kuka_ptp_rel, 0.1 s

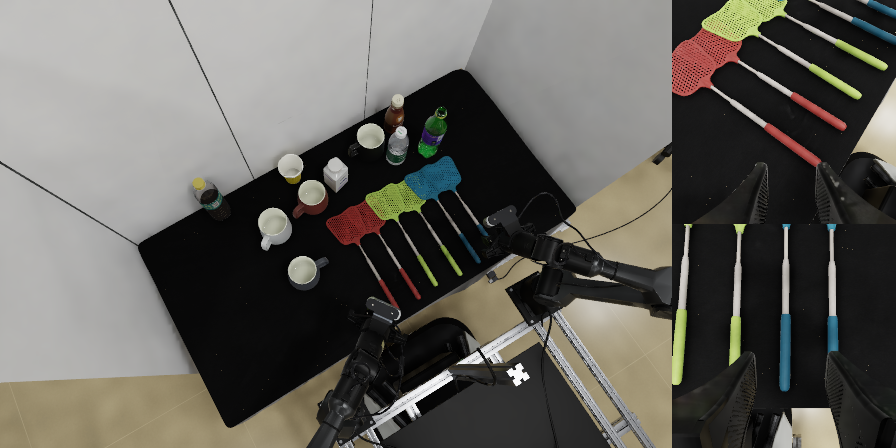R joints 39 49 -31 -21 55 46, 180 -247 178, 48 2 -88, 1 -100 -2, 39. L joints -59 51 -32 10 33 -10, 151 106 204, 40 -53 -75, -80 -60 0, 27. Camera 85 254 1362, 26 -13 -96, -49 -87 -1

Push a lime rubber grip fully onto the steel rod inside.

END
